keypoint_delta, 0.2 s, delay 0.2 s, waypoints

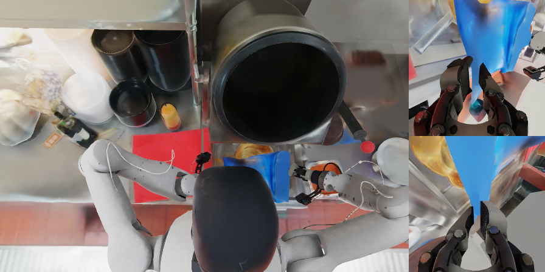R 390 1129 235, -58 72 39, -73 -67 14, 9. L 101 1129 206, 70 66 28, 67 -74 9, 9. Camera 1256, 0 94 33, 100 -1 0

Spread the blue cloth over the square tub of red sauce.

R543486502518511496527526494 L558494497489514498500500500
